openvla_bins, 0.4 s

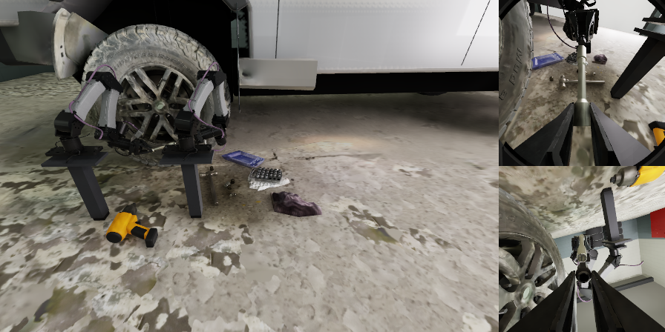R -331 -136 1207, -95 31 -2, 11 29 -95, 21. L -517 -84 1202, 95 23 22, 13 35 -93, 22. Camera 789, 0 -86 -51

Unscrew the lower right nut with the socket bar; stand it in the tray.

162 127 138 136 135 120 0 124 108 123 138 93 126 0
